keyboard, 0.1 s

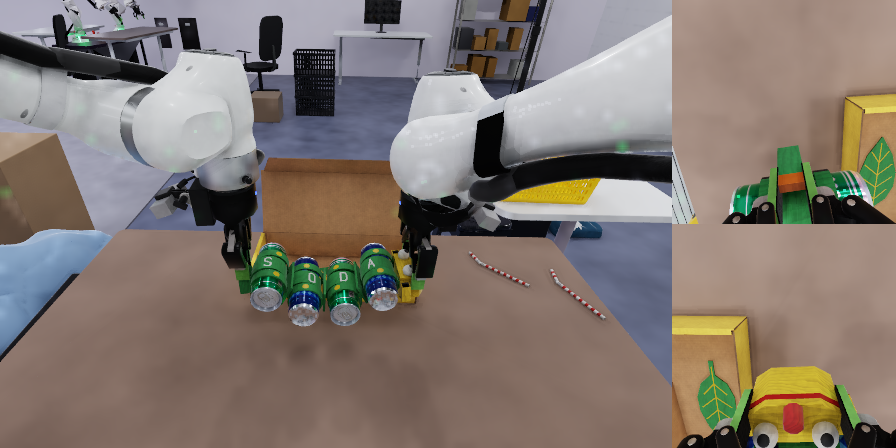R 145 443 533, 0 100 -1, 5 -1 -100, 75. L -155 420 512, 2 100 -1, -6 1 100, 24. Camera 595, 1 54 84, 100 -1 0

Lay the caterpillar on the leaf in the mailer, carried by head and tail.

R> d1 r1 w12 e1 x40 L> r1 w15 x24
